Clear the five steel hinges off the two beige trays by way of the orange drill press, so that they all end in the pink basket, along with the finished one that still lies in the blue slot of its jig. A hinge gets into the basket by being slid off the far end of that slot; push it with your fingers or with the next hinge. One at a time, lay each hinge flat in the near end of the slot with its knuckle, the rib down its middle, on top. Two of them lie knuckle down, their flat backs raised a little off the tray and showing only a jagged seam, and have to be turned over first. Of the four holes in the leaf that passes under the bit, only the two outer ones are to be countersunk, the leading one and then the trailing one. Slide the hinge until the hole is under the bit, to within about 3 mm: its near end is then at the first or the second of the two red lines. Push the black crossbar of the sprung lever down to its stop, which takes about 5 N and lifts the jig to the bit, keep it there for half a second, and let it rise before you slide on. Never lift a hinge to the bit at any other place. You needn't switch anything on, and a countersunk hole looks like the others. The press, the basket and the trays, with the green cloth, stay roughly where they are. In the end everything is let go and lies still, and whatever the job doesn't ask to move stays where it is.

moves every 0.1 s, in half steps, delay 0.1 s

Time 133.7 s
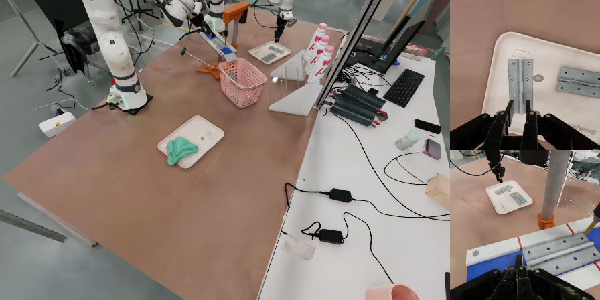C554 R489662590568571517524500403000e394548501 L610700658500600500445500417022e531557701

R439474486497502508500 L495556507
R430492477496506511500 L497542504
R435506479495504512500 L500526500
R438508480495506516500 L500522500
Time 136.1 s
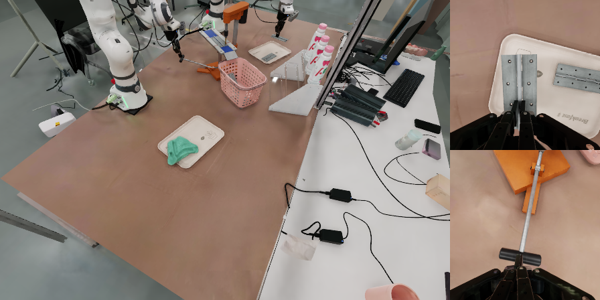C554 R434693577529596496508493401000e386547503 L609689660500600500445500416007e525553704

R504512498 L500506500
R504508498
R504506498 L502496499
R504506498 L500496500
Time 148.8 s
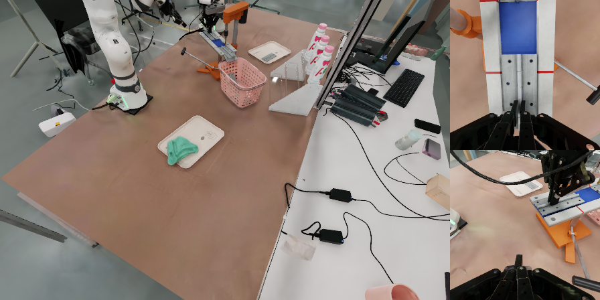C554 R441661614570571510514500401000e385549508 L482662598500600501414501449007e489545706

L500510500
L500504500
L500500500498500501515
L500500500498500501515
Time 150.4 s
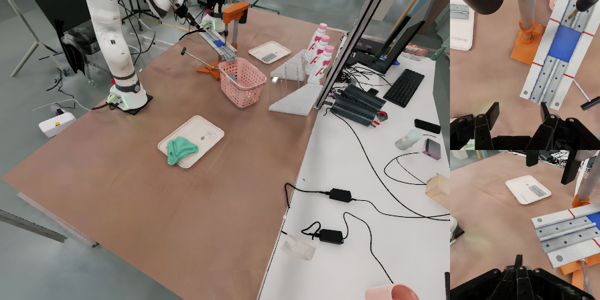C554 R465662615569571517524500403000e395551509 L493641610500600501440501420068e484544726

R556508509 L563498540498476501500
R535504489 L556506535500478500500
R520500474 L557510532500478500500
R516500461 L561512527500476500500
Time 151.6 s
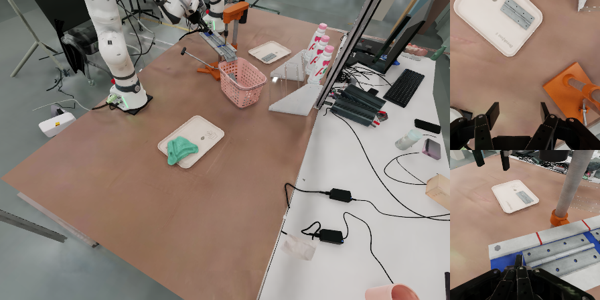C554 R485663597569571517524500403000e397550504 L532649627500600500490500400068e484544729

R516502465 L562534502500478500500
R510502475 L561536496500476500500
R510502479 L561534496499476498500
R505502488 L560536494499478498500
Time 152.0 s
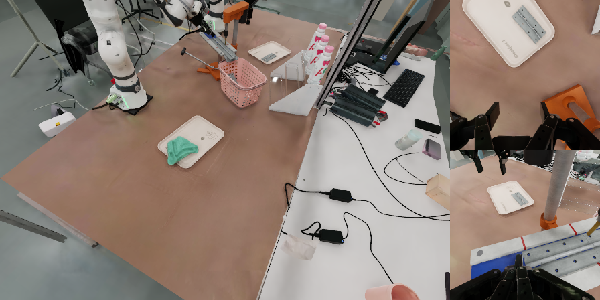C554 R489662591569570517525500403000e396549502 L545657627500600500508500400068e489544722

R501504493 L559538492500478500500
R496504497 L560540490500476500500
R496504497 L560540490500476500500
R496502497 L557538489500478500500
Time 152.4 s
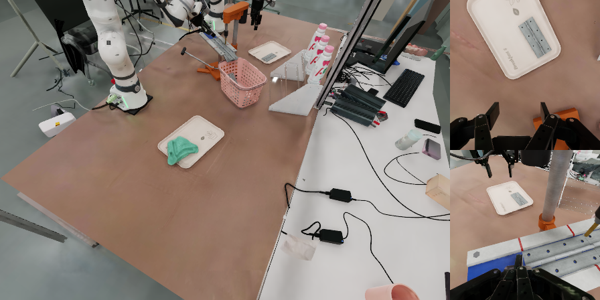C554 R490662590569570517525500403000e396549501 L558665626500600500526500403068e496544714

R498502496 L558538491500478500500
L559540488500478500500
L557540489502476499500
L557540489501476497500
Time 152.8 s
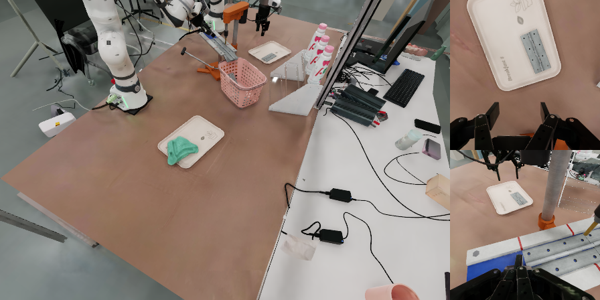C554 R489663590569571517525500403000e396549501 L569673624499600500542500409068e505547705

L559540488499478498500
L555544490500478500500
L555546490500476500500
L547546487500478500500
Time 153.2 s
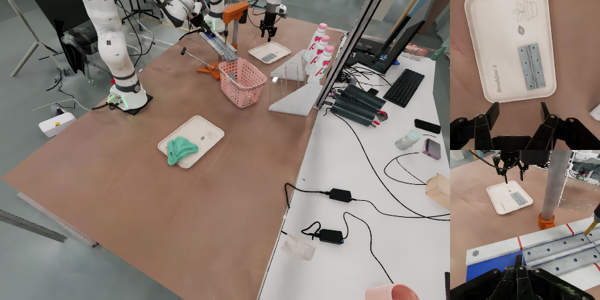C554 R489663590569571517525500403000e396549501 L581682623500600500558500418068e514551697

L538544492500480500500
L529532494500486500500
L520526495500490500500
L513526495498492501500
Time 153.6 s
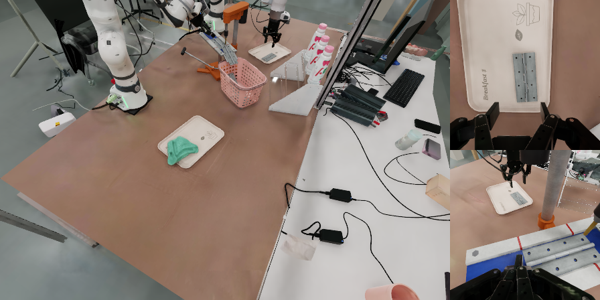C554 R489663590569571517525500403000e396549501 L588690622500600501568501426068e521555691

L512526496498494501500
L512522496499496498500
L507514496
L505514497500498500500
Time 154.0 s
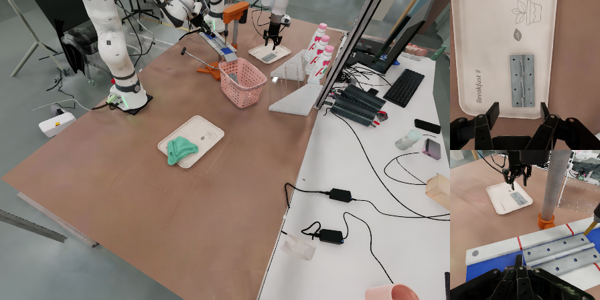C554 R489663590569571517525500403000e396549501 L590695621500600500570500429068e523558689

L504516500
L506516499
L504512495
L503510496
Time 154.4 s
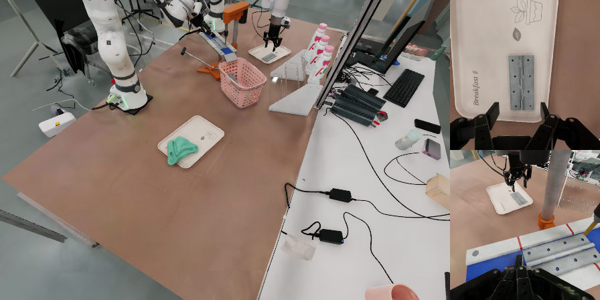C554 R489663590569571517525500403000e396549501 L591697621500600501571501430068e525559688

L504506498
hold
hold
hold
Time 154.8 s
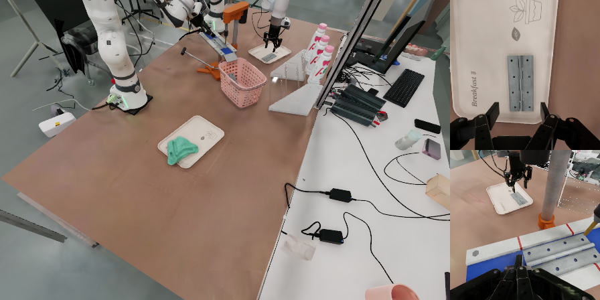C554 R489663590569571517525500403000e395548501 L591698621500600501571501430068e526560687

R481484498 L503522501
R462470495499500503500 L504544507
R438476484497502508500 L504554507
R428494478496506513500 L505544506
R433506478494506514500 L504530503
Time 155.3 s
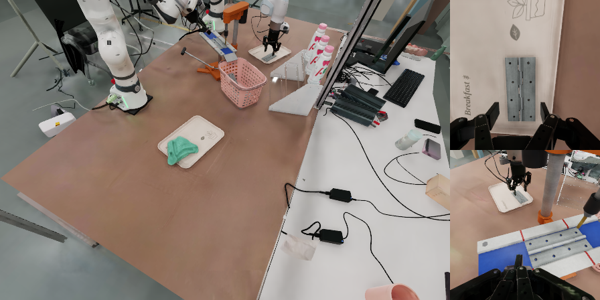C554 R481658588567573517524500403000e386546499 L592707622500600501571501430068e528563684

R436508481493506517500 L504524503
R435516477492508520500 L502524499
R436522476493508522500 L502520499
R439522477493508522500 L500516500
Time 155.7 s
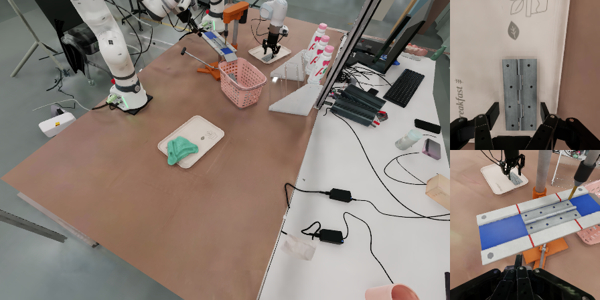C554 R467661584557581510519499402000e377545496 L592712623500600500571501430068e531565683

R441526476492508524500 L500514500
R441530476490508525500 L502512499
R440528479492508524500 L502508499
R437530478492508524500
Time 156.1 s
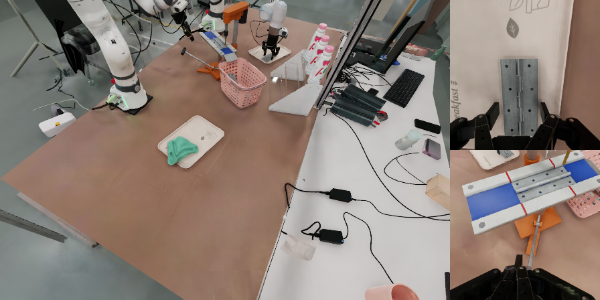C554 R455667580544590502513496401000e374545494 L592714623500600500571501430068e532566682

R440530479492508524500
R451536487496506518500 L500498500500498500460
R457546495496502511500 L500498500500498500460
R462560499 L500490500500500500460
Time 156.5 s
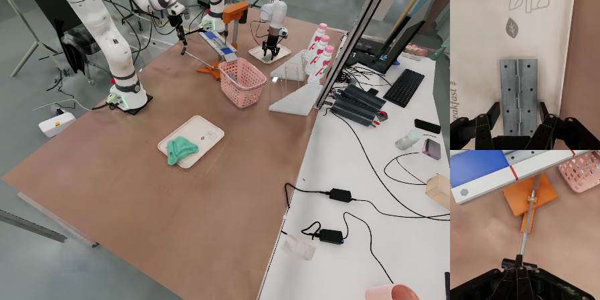C554 R443673576531595496509494401000e374545494 L592715623500600500571500430061e532567682

R467560506 L500480500500500500460
R478558505 L498456501500500500460
R481562503 L496440502500498500460
R487558502 L496432502
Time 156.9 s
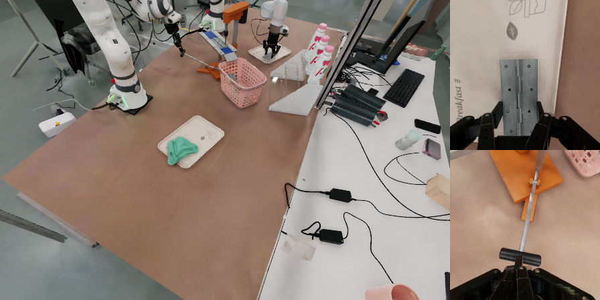C554 R437685577530595496509493401000e379546498 L592709622500600500571500430056e530564683

R494548501 L496434502
R500528500 L497438504
R500520500 L497438504
R502514499 L497452504
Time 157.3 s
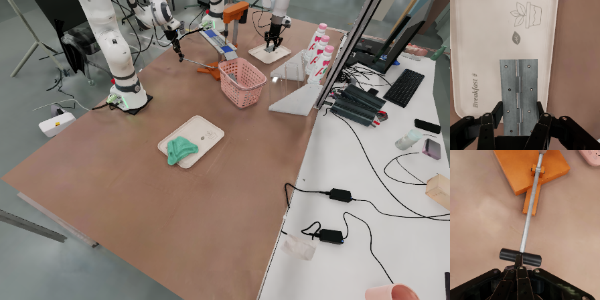C554 R435693577530595496509493401000e386547503 L592695622500600500572500430056e524558689

R502516499 L496470502
R502512499 L499490503
R504508498
R504506498
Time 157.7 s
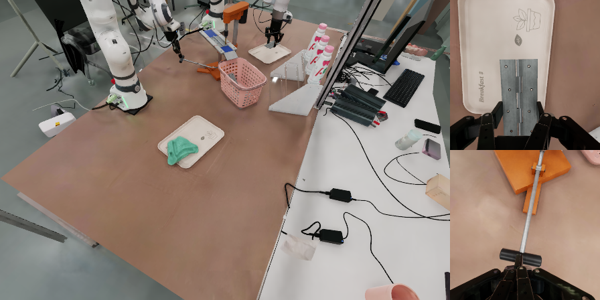C554 R434694577530595496509493401000e387548504 L592690622500600500572500430056e522556691

R504506498
R504506498
R504506498
R505496497
R507486496
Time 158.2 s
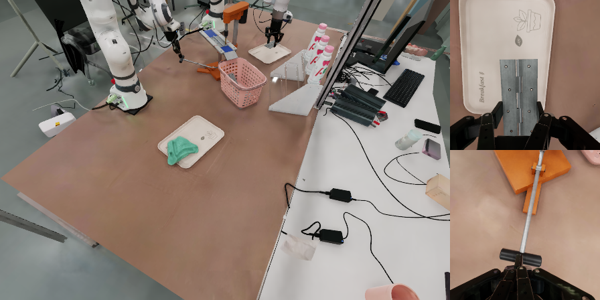C554 R435694577530595496509493401000e386547503 L592689623500600500572500430056e522556691

R512458496
R512438494
R512432494
R518442500501500497500
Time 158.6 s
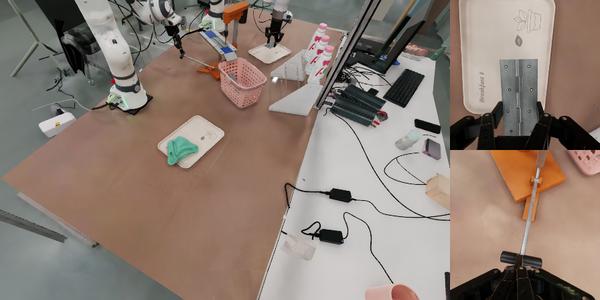C554 R438684577530595497509494401000e380546499 L592689623500600500572500431056e522556691

R530450505503498492500
R535452507503498487500
R544454511503496480500
R550458519504496473500
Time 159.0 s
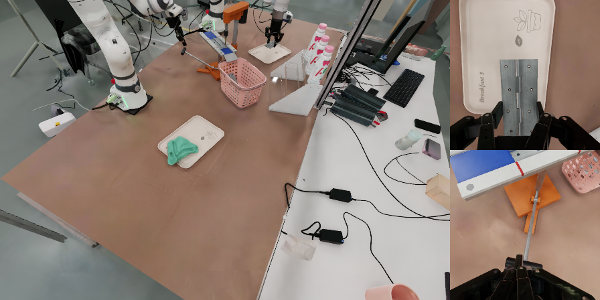C554 R444672579538593499510495401000e373545494 L592689623500600500572500431056e522556691

R544472520506498477500
R544472520506496477500
R550466524507496474500
R546470519505498475500
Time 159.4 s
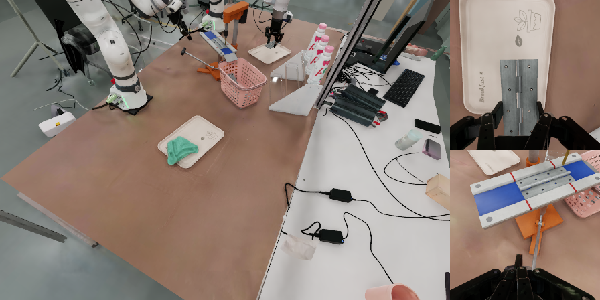C554 R454665583554584505512498401000e371545495 L592689623500600500572500431056e522556691

R546478519503496479500
R549478527505496479500
R566484534505498484500
R566500536502498490500
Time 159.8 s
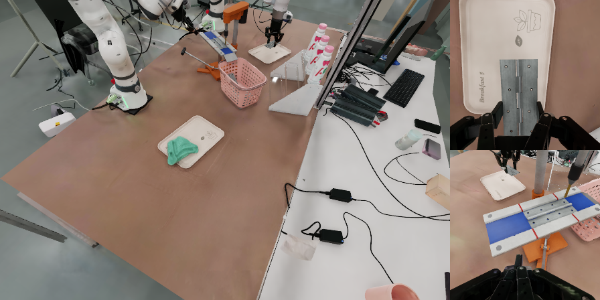C554 R464659587567574509514500401000e374546497 L592689623500600500572500431056e522556691

R561506536501500493500
R561508536
R558514535
R560518534
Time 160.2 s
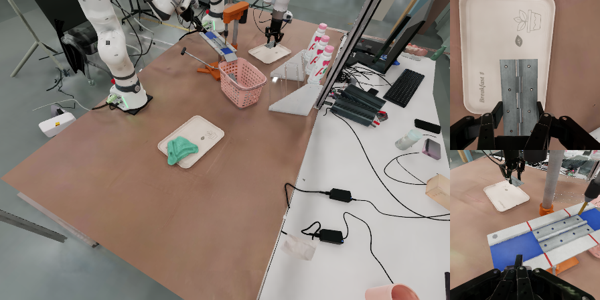C554 R477659594570571510514500401000e388547502 L592689623500600500572500431056e522556691

R551516512
R540512491
R526506471
R519504468
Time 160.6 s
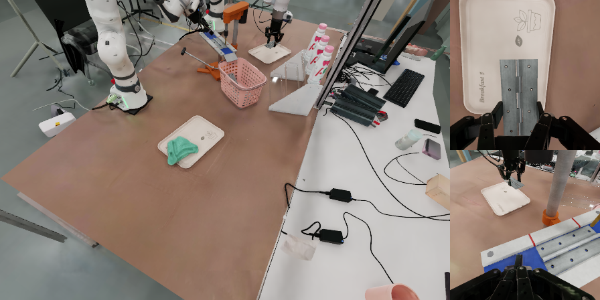C554 R487662595570571510514500401000e398550503 L592689623500600500572500431056e522556691

R519502459
R521500458
R528500450500506500500
R534502440500514500500
